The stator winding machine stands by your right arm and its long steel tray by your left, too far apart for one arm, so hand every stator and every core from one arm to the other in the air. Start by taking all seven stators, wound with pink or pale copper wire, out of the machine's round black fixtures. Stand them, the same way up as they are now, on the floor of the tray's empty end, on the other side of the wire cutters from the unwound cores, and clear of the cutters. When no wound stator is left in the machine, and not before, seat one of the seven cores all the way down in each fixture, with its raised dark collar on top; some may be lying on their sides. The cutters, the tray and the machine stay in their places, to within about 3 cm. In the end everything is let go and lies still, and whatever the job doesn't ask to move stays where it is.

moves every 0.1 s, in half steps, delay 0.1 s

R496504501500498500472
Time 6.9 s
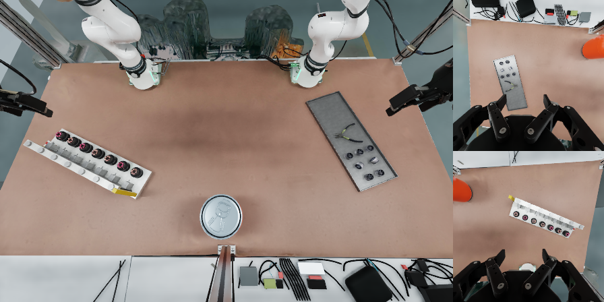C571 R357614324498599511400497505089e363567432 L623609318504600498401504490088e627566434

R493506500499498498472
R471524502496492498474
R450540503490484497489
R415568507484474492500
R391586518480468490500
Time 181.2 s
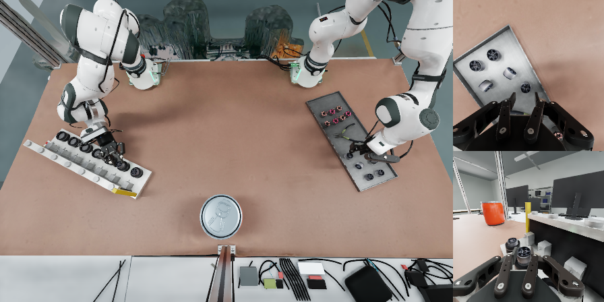C571 R360715312550523416414501449035e396605394 L665719326500600501401499517050e640576413

R500516500 L504564492
R500518500 L504562489
R499520498 L504552489
R499522498 L504544489
R496526498 L503536488
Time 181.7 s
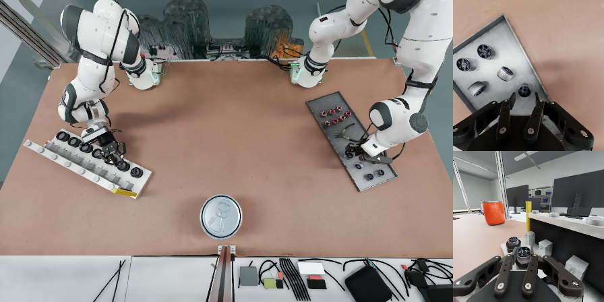C571 R361716312550523417414501448035e396606394 L665727327500600501401499517050e641579409

R495530496 L505532486
R494532495 L505528486
R494532495 L505524486
R494534495 L505520486
R494534495 L505518486
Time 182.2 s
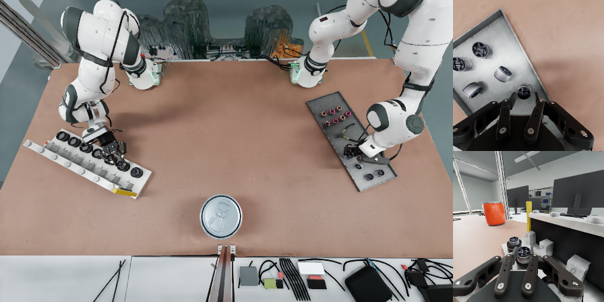C571 R361716312551522417414502448035e396606393 L665729327500600501401499517050e642581407

R494534495 L503516485
R494534495 L503516488
R494534495 L503512488
R494534495 L503508490
R494534495502500506490 L501502494
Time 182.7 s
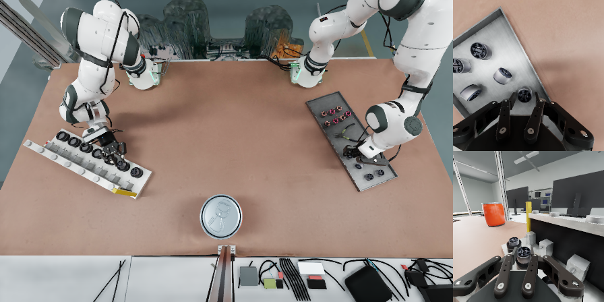C571 R361716312551521416414502449035e395607393 L665732326500600501401500517050e642582406

R493534498502500506490
R493534498502500506490 L498496501
R493534498502500506490 L498496501
R493534498502500506490 L500496503
R493534498502500506490 L500496503
R493534498502500506490 L500496503
R493534498502500506490 L500496503
R493534498502500506490 L498496504
R493534498502500506490 L498496504
R493534498502500506490 L498496504
R493534498502500506490 L500496503
R493534498502500506490 L500496503
R493534498502500506490 L500496503
R493534498502500506490 L500496503
R493534498502500506490 L498498504
R493534498502500506490 L498498504
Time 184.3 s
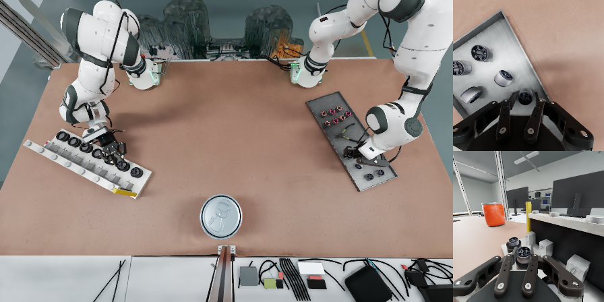C571 R361716312551520416414502449035e395607393 L666732325500600500401500517050e642583405

R493534498502500506490 L498500504
R493532498502500506490 L498500504
R493534498502500506490 L498500504
R493534498502500506490
R493534498502500506490
R493526498502500506490
R493520498502500506490
R492510496502500506490
R492498496502500506490
R492494496502500506490
R494488495502500506490
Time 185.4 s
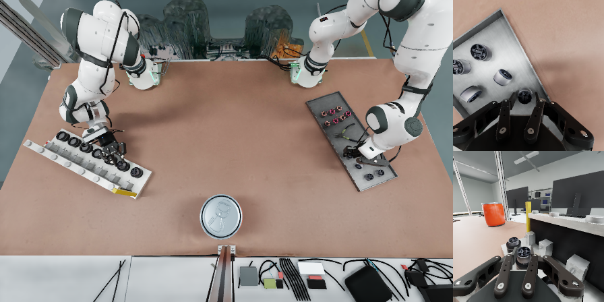C571 R361716312550521416414502449035e395607393 L665731325500600501401500517050e642582405

R498490497
R500492497
R502494499
R503496500
R502496499
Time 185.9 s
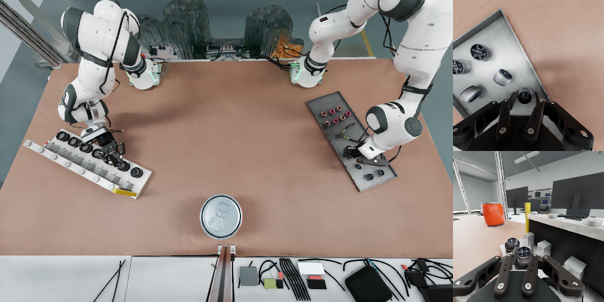C571 R360715312550521416414501449035e396606393 L665731325500600501401500517050e642582405

R500496500
R503494500
R503494500
R504494502
R503494500
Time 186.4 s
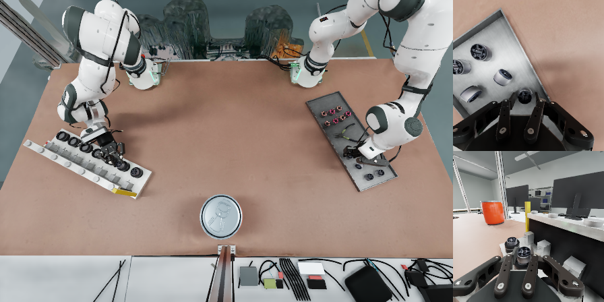C571 R360715312550523416414500449035e396606394 L665731325500600501401500517050e642582405

R502492499
R500494500
R500496500
hold
hold
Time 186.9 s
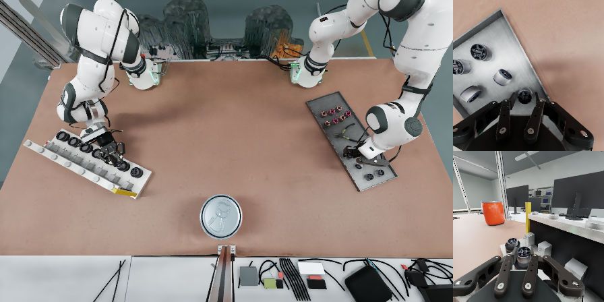C571 R360714311550523417414500448035e396605394 L665731325500600501401500517050e642582405

R497502502
hold
hold
hold
hold
hold
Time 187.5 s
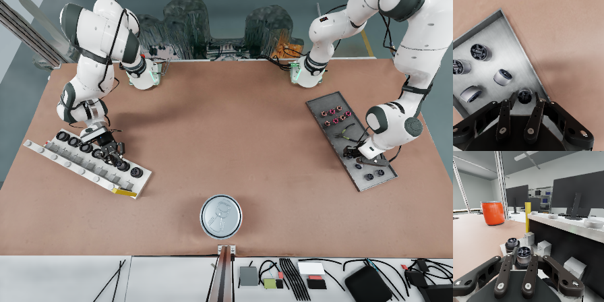C571 R360715312550523416414500449035e396605394 L665731325500600501401500517050e642582405

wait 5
R500502497
R500506497
R500510497
R499514496
R499512496
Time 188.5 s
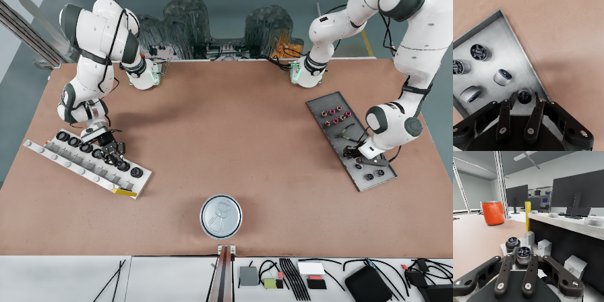C571 R360716312550523416414501449035e395605394 L665731325500600501401500517050e642582405

R496512495
R496514495
R498516497
R498522497
R498526497
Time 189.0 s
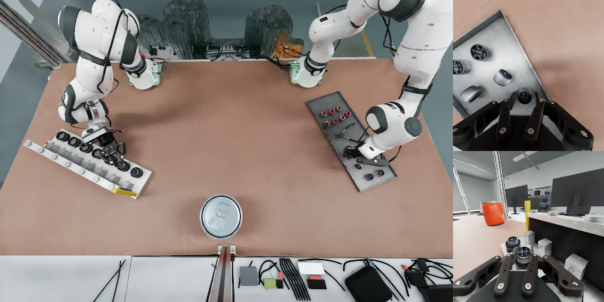C571 R360716312550522416414503449035e394605393 L665731325500600501401500517050e642582405

R496528495
R496530498498500507490
R496528498498500507490
R496526498498500507490
R497526500498500507490
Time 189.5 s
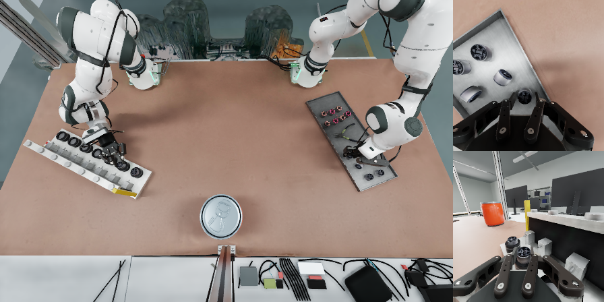C571 R360717312550522416414503449035e393606393 L665731325500600501401500517050e642582405

R497526500498498507490
R497526500498498507490
R497524500498500507490
R497522500
R497516500
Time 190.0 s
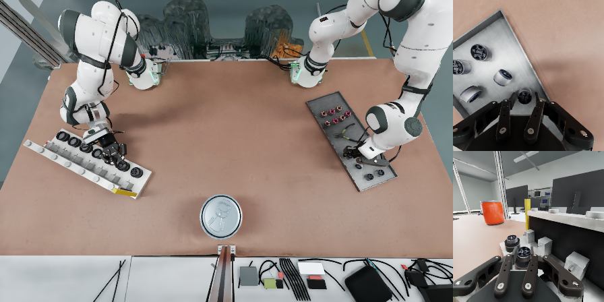C571 R360718311550521416414501449035e393607392 L665731325500600501401500517050e642582405

R496516501
R496516501505500504490
R496516501505500504490
R496516501505500504490
R496512501505500504526 L500500500500500500460
